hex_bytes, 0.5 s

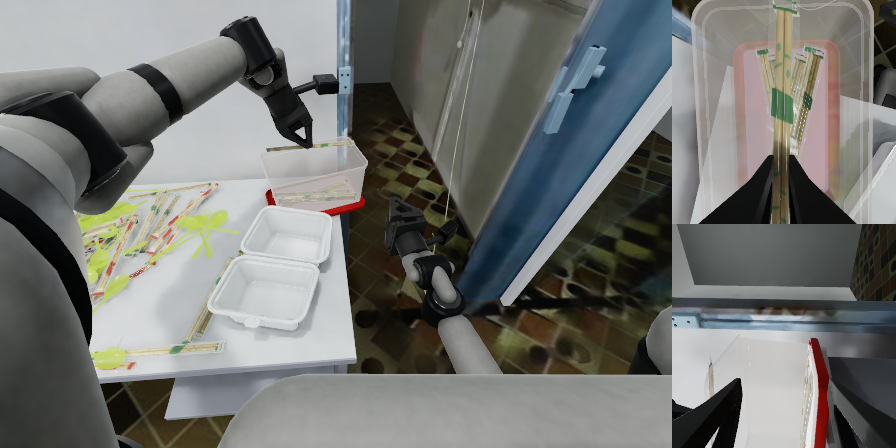R 126 469 500, -23 -6 97, -1 100 6, 52. L -65 341 576, 36 92 15, 32 3 -95, 9. Base. Camera 510, -1 72 70, 100 1 0

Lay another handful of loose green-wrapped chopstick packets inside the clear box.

8008008008008008006B48497EF81B7E27EF83DFFF800800800
